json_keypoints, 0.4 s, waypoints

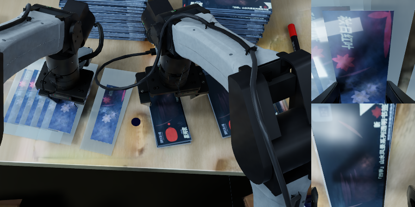R 365 -59 40, 1 -1 -100, 22 -98 1, 94. L 352 164 28, -2 10 -99, -15 -98 -10, 47. Camera -1 -7 714, 46 -3 -89, 3 -100 5
{"right": {"points": [363.4, -58.1, 160.1, 352.0, -3.4, 39.5, 377.2, -115.1, 40.8]}, "left": {"points": [355.2, 152.1, 147.2, 347.3, 131.1, 24.6, 357.4, 197.2, 31.1]}}

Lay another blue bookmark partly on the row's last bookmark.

{"right": {"points": [362.4, -52.7, 141.4, 349.9, 2.6, 21.0, 374.5, -110.0, 21.9]}, "left": {"points": [356.9, 156.2, 142.8, 351.6, 139.5, 20.2, 361.0, 199.6, 26.9]}}
